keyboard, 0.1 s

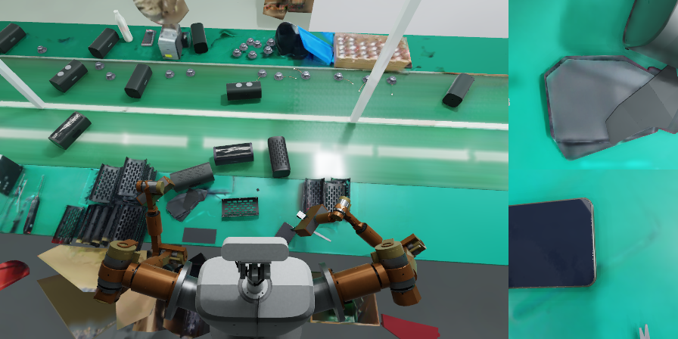R 200 1329 390, -43 89 17, 61 15 78, 84. L -459 1278 521, 1 96 27, 77 -18 61, 84. Camera 1410, -1 89 46, 100 1 0

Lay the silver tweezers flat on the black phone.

R> d22 f5 s9 k2 q2 l5
